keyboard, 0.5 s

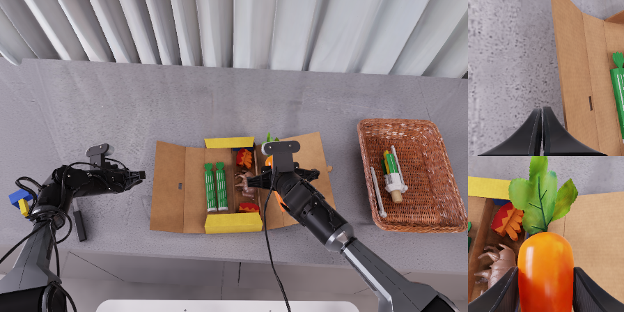R 104 717 365, -9 74 66, 99 1 13, 37. L -250 774 366, 44 79 43, 88 -47 -5, 0. Camera 854, 0 87 49, 100 0 0

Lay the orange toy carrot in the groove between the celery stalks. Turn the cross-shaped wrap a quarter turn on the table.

R> a1 x37
